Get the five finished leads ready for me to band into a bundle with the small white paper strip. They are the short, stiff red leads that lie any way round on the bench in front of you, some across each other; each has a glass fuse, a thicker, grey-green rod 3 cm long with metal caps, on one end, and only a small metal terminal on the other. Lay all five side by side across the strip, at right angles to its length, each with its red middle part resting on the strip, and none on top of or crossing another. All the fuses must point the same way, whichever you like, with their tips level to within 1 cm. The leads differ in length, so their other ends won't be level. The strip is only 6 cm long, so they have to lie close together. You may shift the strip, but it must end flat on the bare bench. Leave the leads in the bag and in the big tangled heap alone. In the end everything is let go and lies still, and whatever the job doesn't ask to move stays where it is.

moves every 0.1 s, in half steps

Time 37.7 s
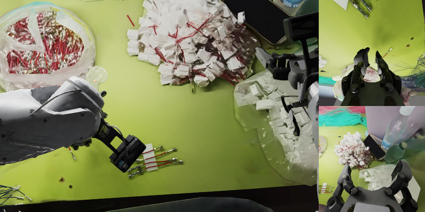C578 R562706329480554582597499525121e580705206 L463748288502600500432502427016e407638256

L401498549500598502500
L392496545499600506500e515416511
L399496535497582510500e521422514
L416492523497562512500e521440512
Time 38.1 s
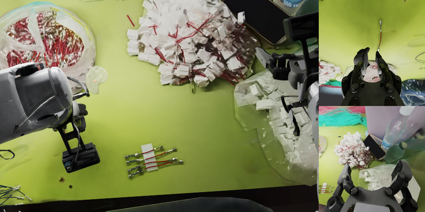C578 R562706329480554582597499525121e580705206 L449748294502600499404502471016e408629257

L454492516501524508500
L492496505
hold
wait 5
L500512500
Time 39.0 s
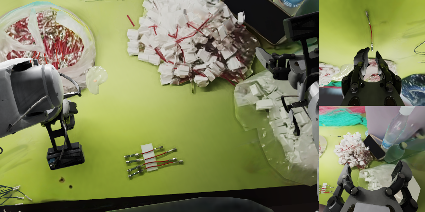C578 R562706329480554582597499525121e580705206 L446747296500600500403500478016e409626257

L500524500
L498530498
L498528498
L498522498
